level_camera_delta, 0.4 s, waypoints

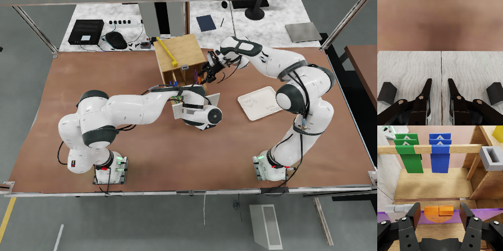R 61 936 756, -71 68 -18, -25 -1 97, 65. L 45 976 545, -17 82 55, -96 0 -29, 25. Camera 1192, -2 91 41, 100 2 0

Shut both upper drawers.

R533356508500499500501 L498499499500500500501
